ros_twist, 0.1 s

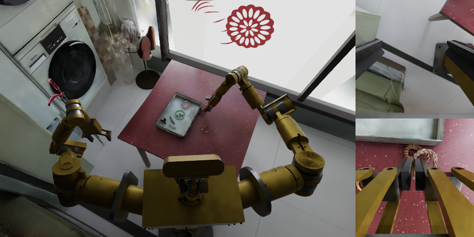R 552 -168 63, 14 22 -97, 90 -44 3, 6. L 346 485 91, -2 -1 -100, 1 -100 1, 91. Camera -160 41 1217, 49 -1 -87, -4 -100 -1

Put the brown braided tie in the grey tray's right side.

right_twist: {linear: {x: 0.151, y: 0.234, z: 0.027}, angular: {x: 0.38, y: -0.15, z: -0.69}}
right_gripper: {position: 0.002}
left_twist: {linear: {x: 0.000, y: 0.000, z: 0.000}, angular: {x: 0.00, y: 0.00, z: 0.00}}
left_gripper: {position: 0.091}
